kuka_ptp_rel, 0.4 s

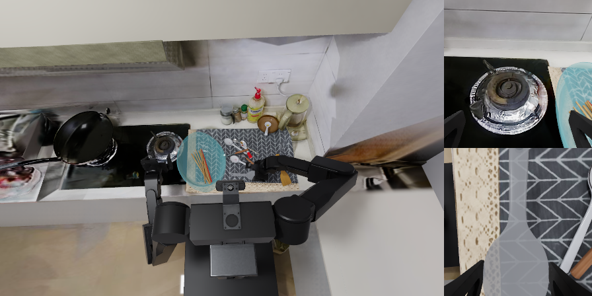R joints -55 50 91 -101 -50 24 39, 338 -147 61, 5 44 -89, 99 -11 0, 59. L joints -7 -18 18 118 26 -5 -46, 401 347 199, 93 1 -37, 2 -100 3, 99. Camera -171 23 1298, 48 0 -88, -3 -100 -2

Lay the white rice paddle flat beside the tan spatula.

R: PTP_REL {A1 2.33, A2 2.65, A3 -0.89, A4 -3.38, A5 -2.25, A6 -9.63, A7 0.69}
R: GRIP(17.8)
